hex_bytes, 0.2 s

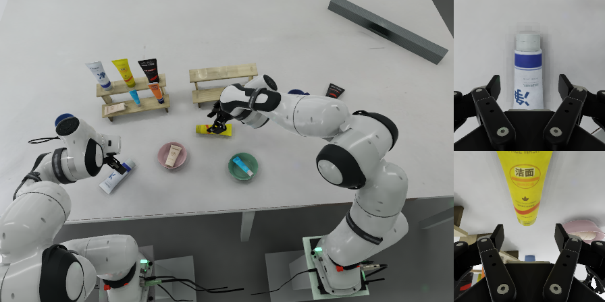R -95 1070 663, -65 76 1, -1 0 -100, 69. L -447 1070 474, 6 100 7, 77 0 -64, 73. Camera 1143, -2 89 45, 100 2 0

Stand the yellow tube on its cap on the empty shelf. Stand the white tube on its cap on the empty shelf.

80F7FC8118008008003517FA7FE80D8008008002CF
